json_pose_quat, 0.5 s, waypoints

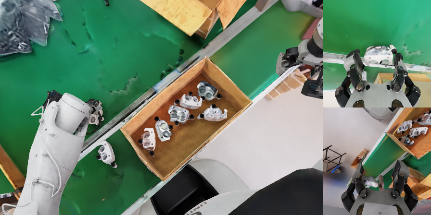R 212 -454 292, -11 13 -99, 75 66 0, 89. L 531 93 59, 22 -7 -97, 36 -92 15, 86. Camera 229 -9 958, 18 -13 -98, -60 -80 0
{"right": {"position": [0.212, -0.454, 0.292], "rotation": [0.077, -0.413, -0.907, -0.036], "gripper": 0.089}, "left": {"position": [0.531, 0.093, 0.059], "rotation": [0.057, 0.975, 0.191, 0.100], "gripper": 0.086}}

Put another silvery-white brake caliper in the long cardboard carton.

{"right": {"gripper": 0.088}, "left": {"rotation": [0.056, 0.975, 0.189, 0.101], "gripper": 0.039}}
